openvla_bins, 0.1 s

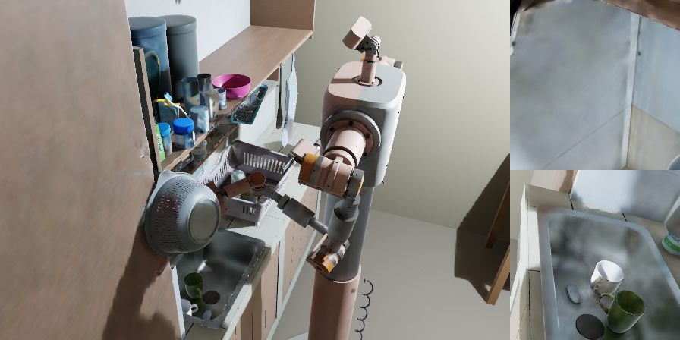R 148 20 1731, -60 62 -50, -78 -57 23, 78. L -254 145 1420, -91 39 -16, -35 -49 79, 77. Camera 1452, 0 -83 -56

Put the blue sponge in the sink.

128 128 128 128 128 128 255 118 118 122 133 129 127 255
